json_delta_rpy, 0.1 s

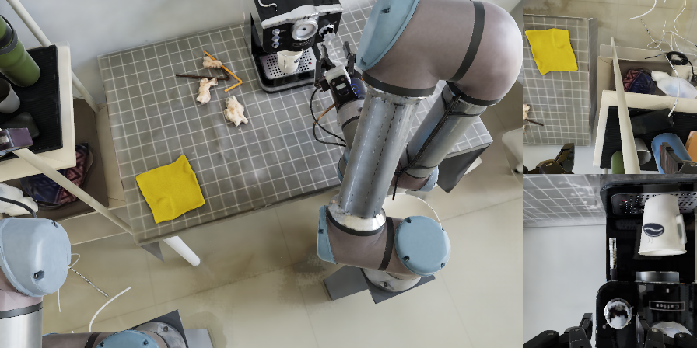R 493 -340 956, 98 -19 -5, 19 98 0, 48. L 377 357 1158, 48 0 -88, 3 100 1, 88. Camera -25 50 1743, 33 -13 -93, -36 -93 0

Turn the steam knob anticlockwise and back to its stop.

{"right": {"position": {"x": 6.3, "y": -0.5, "z": -0.2}, "rotation": {"roll": -0.1, "pitch": -0.5, "yaw": 1.0}}}
